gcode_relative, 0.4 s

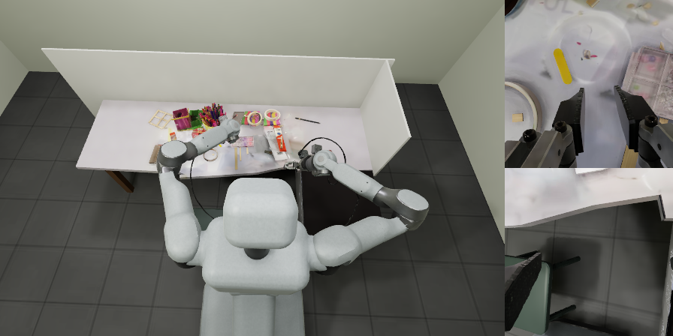R 507 -181 111, 31 32 -90, 9 -95 -30, 100. L 699 186 57, 35 15 -92, 41 -91 0, 24. Camera -164 10 1328, 48 1 -88, 4 -100 1

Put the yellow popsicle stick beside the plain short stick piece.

T1 G91 G1 X0.0 Y0.0 Z0.0 A0.0 B0.0 C0.0 S100.0
T2 G91 G1 X9.1 Y34.3 Z-9.7 A-0.5 B2.1 C12.6 S24.0
